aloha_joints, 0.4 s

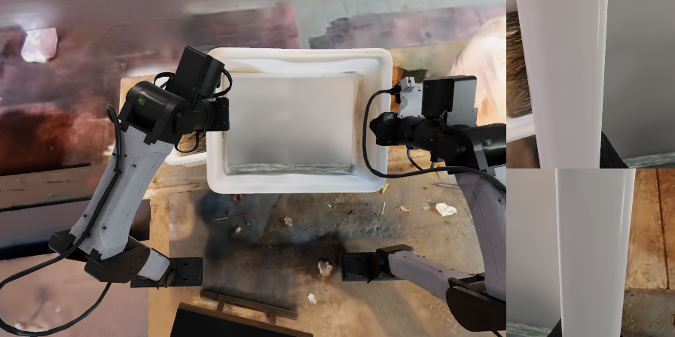R joints 9 75 86 -65 -6 9, 319 -242 299, 57 20 -80, 7 -98 -19, 12. L joints -30 97 117 -80 -6 -25, 343 131 321, 48 -16 -86, -10 -99 13, 12. Camera 26 50 856, 33 0 -94, -3 -100 -1
[-0.532, 1.700, 2.045, -1.391, -0.104, -0.445, 0.13, 0.148, 1.304, 1.507, -1.129, -0.109, 0.164, 0.13]

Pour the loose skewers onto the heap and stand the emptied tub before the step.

[-0.435, 1.613, 1.958, -1.317, -0.088, -0.378, 0.00, 0.290, 1.393, 1.594, -1.044, 0.040, 0.215, 0.00]
